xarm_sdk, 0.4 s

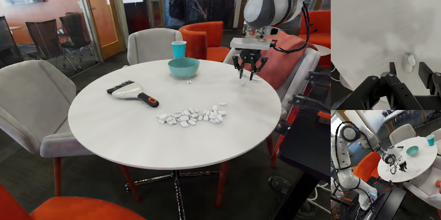R 433 -137 45, -2 0 -100, 99 11 -2, 40. Camera 184 625 371, 60 -58 -55, -73 -68 -7
arm.set_servo_cartesian([433.4, -137.2, 45.0, -178.7, -0.4, 96.6])
arm.set_gripper_position(383)

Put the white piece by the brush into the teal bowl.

arm.set_servo_cartesian([443.2, -140.0, 19.7, -180.0, -0.1, 95.6])
arm.set_gripper_position(372)
